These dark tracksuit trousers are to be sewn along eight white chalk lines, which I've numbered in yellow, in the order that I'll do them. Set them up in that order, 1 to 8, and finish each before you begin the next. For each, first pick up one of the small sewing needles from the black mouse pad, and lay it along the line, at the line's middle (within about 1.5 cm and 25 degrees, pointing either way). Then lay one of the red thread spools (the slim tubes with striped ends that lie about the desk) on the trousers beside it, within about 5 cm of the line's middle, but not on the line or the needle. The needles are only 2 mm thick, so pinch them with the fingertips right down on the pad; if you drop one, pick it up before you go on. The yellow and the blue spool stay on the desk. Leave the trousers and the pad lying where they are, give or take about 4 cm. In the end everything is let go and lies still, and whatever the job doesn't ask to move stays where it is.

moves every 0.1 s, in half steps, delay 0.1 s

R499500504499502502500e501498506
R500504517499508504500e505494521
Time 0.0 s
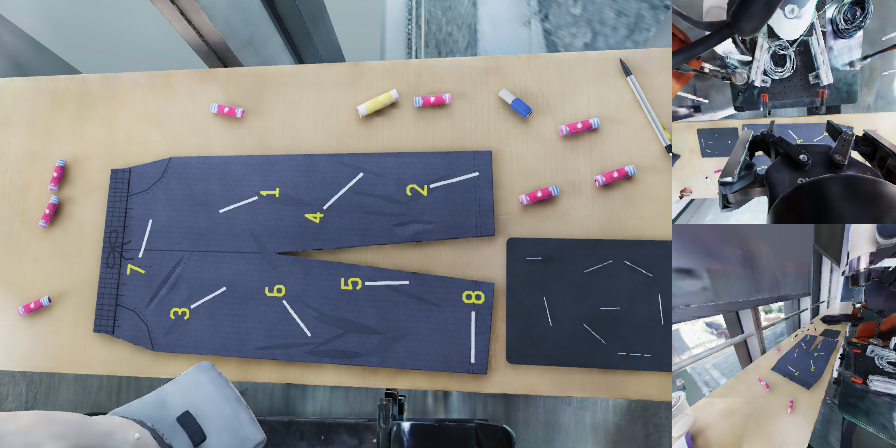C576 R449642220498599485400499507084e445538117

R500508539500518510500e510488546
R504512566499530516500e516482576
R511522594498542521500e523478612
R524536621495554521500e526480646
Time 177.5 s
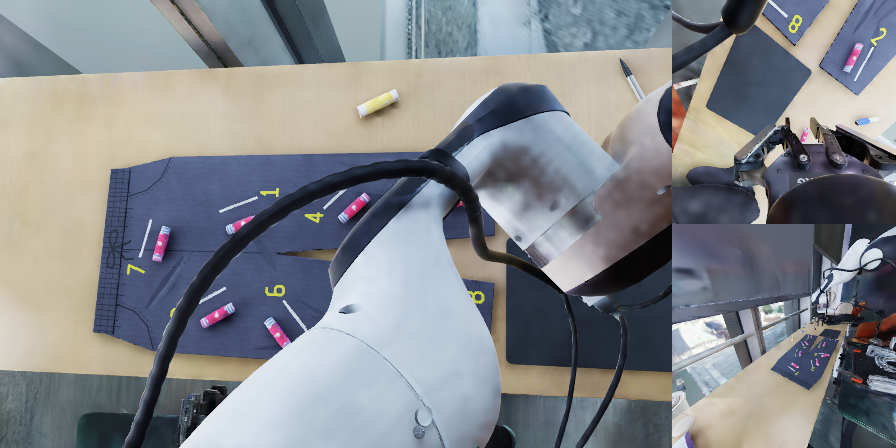C576 R543698290500600502450498587036e468582210

R553560585497538498500
R532558563496524499500
R509548543496510499500
R497534529494502501500
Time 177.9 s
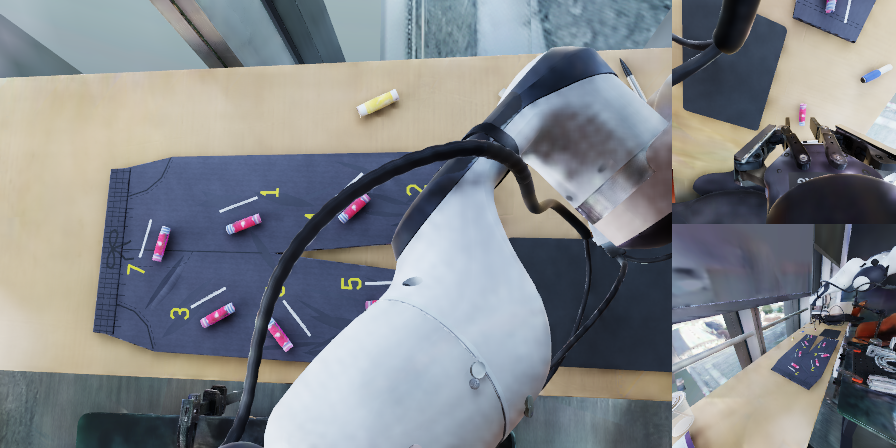C576 R554703301501600504471497596036e477599213

R488524521494498501500
R485516514494498501500
R484514509494498501500
R484514506493496503500
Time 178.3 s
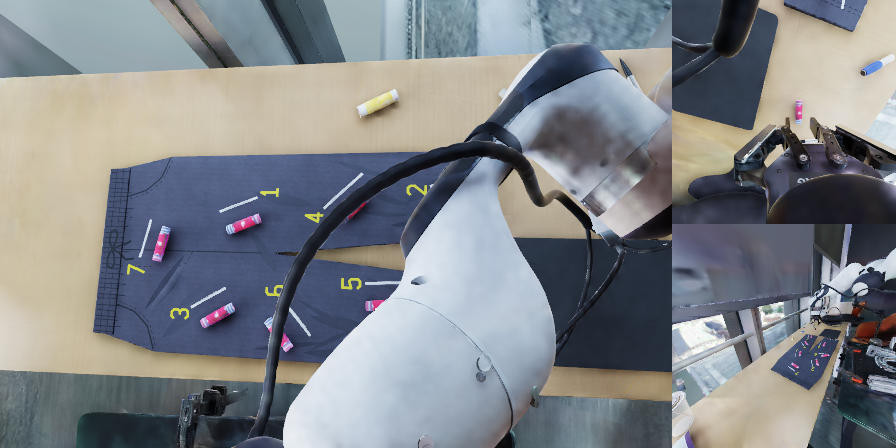C576 R555705303501600504473496596036e479604214

R487514505494496501500
R493510507
R495504507
R499498504
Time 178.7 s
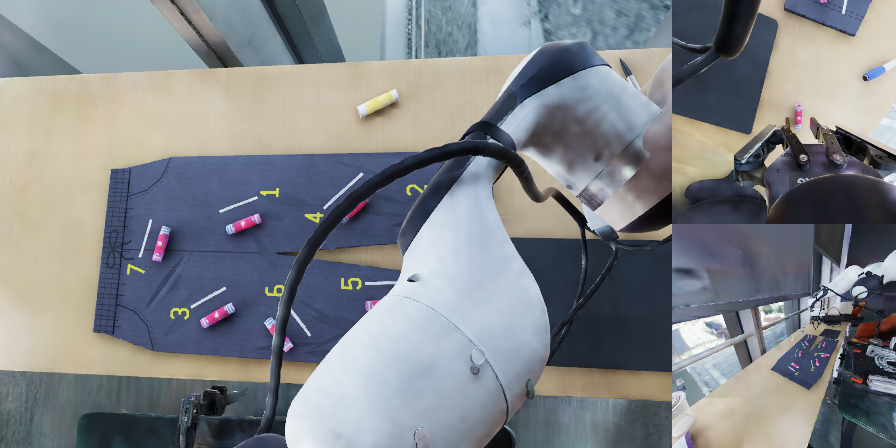C576 R553707303500600502471499596036e479607214

R499494502
R500494500
R498496499
R498498496
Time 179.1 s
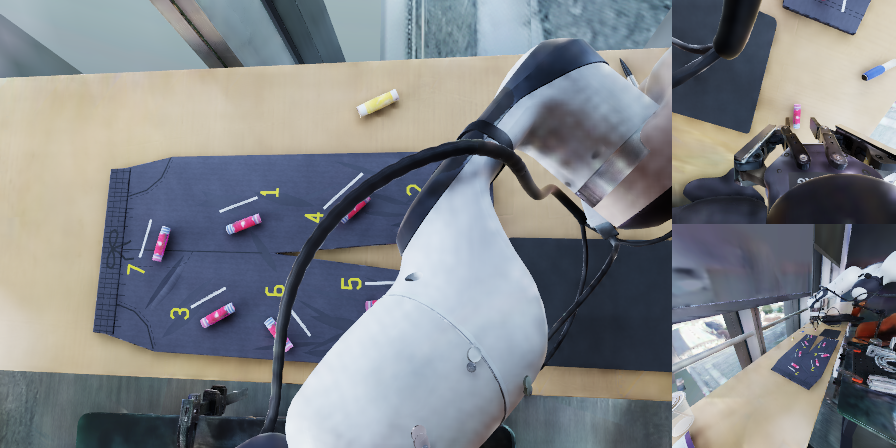C576 R553707304501600501471499596036e479608214

R498498496
R498498496
R498498496
R498500496
R498500496
R498514496500498500500
R498530496
R498536499500494500500
R501540503501494498500
R501534506503494499500
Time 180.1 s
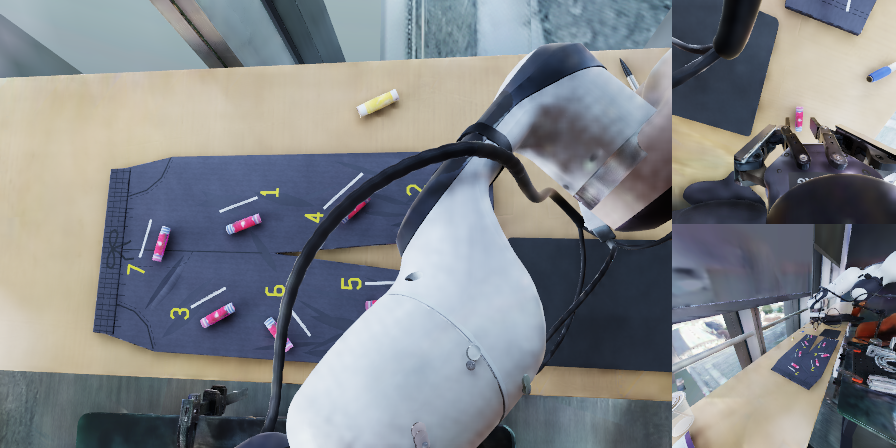C576 R552709303500600500471500596036e479608214

R503526509504494498500
R507516515504494498500
R509510516507494497500
R509508516507494497500
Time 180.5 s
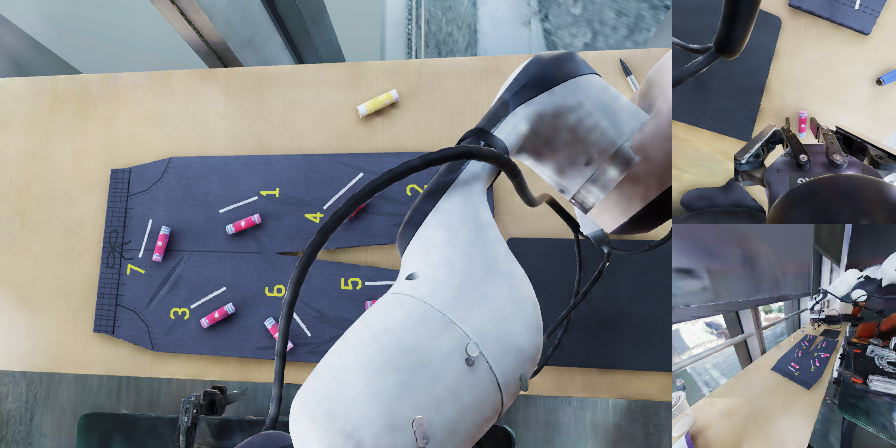C576 R552712302500600499471501596036e479610214

R509508516507494497500
R507508515506494499464
R507510512504496498464
R506508509503496499466
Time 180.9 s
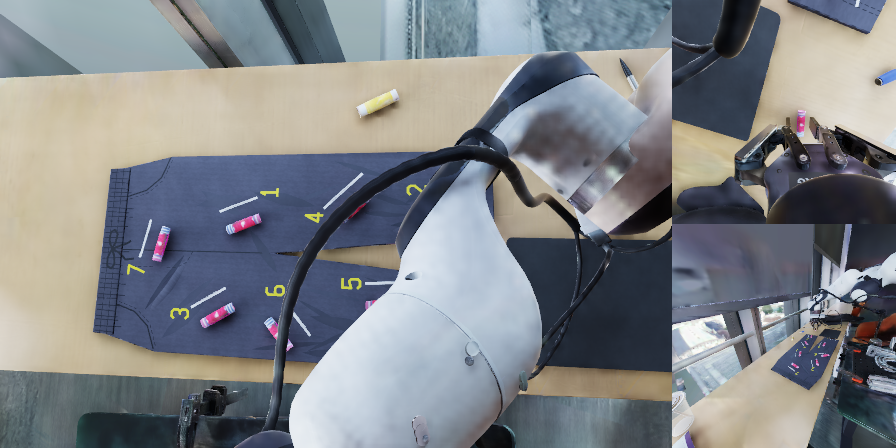C576 R552712303501600500470500595030e479610214

R507506507503498499475
R507502505502498501484
R503502502500500500487
R502490501500500500487
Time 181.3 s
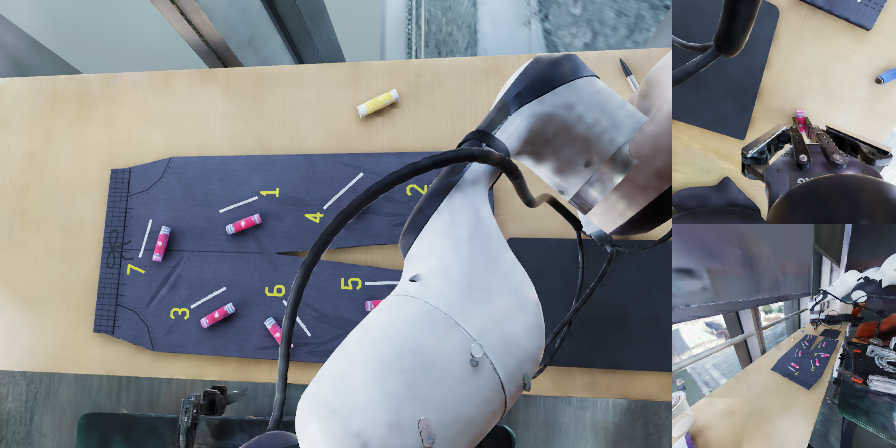C576 R553713304501600502468499595013e480611214

R498480499500500500487
R497464498
R498448496
R496452495
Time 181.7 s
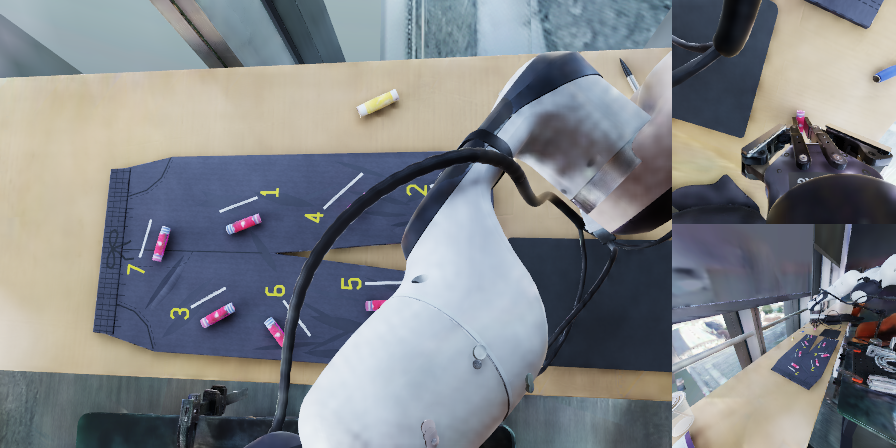C576 R553712305501600503468498595013e480611214

R495460489
R491472484
R489482480493502503490
R490486479493502503490
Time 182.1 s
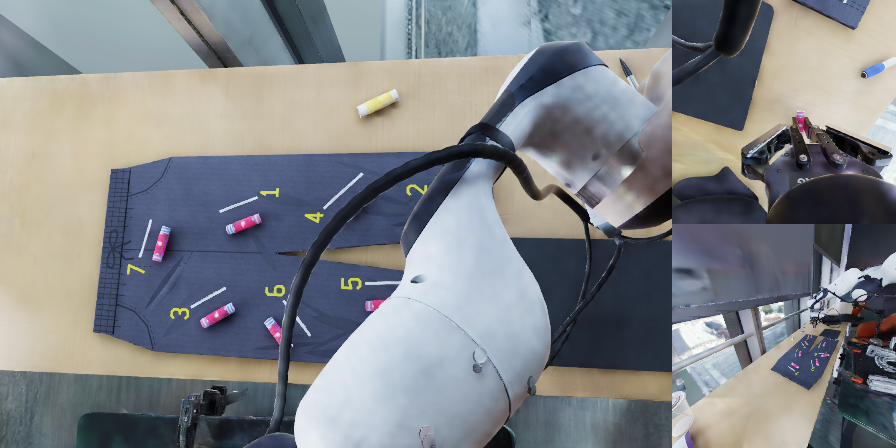C576 R554708306502600504468496595013e480610214

R490486479493502503490
R490486479493502503490
R491488482494502501490
R490494486
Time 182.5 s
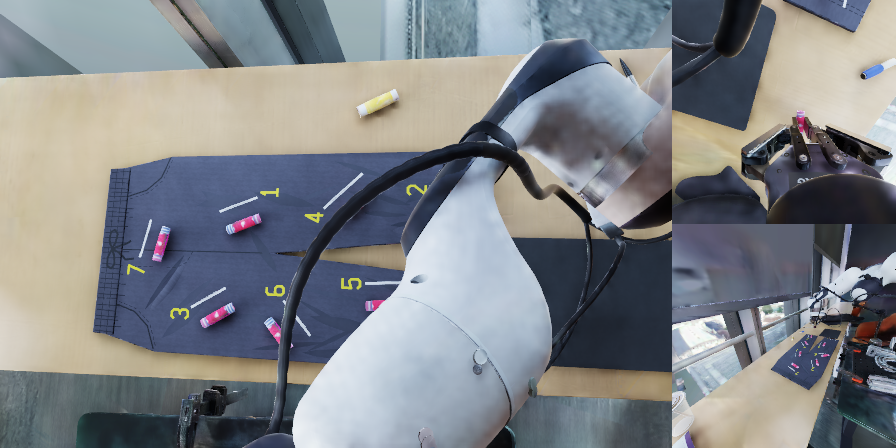C576 R554707305501600503468497595013e480608214

R492500490
R497502493
R502504497
R506502499
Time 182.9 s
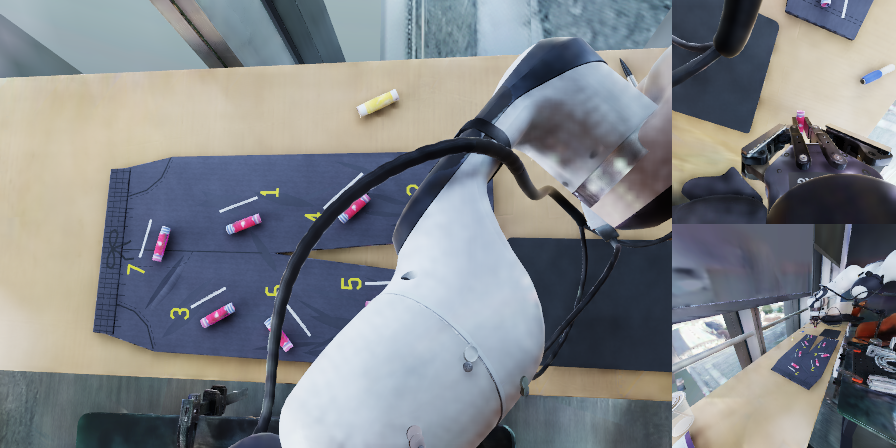C576 R552706304500600501469499595013e478606214

R506502502
R505500503
R504500505
R504500505
R504500505
R504500505
R504500505
R496490499501494498490
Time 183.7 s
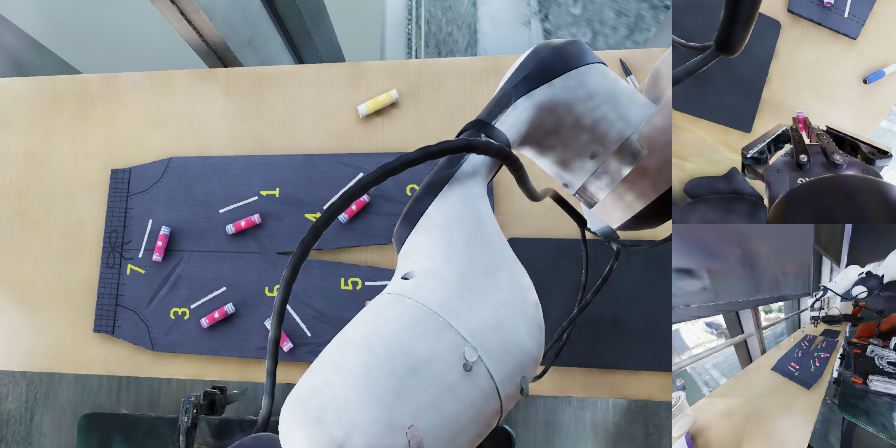C576 R553706303501600501469499595013e478606214

R487480491500490500490
R459472465500474500490
R432466439499460502490
R397468403499442502490
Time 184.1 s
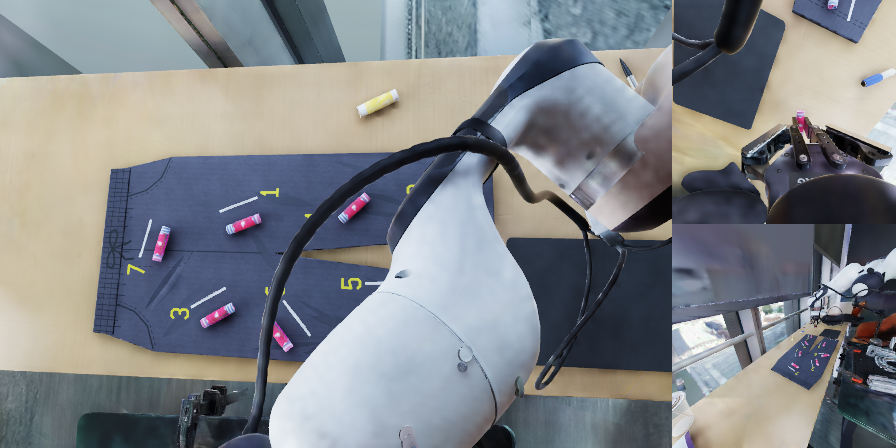C576 R552704303502600502462499593013e476601214

R369468376498430503490
R348480347494422505490
R331508304487420508490
R328546266482422512490
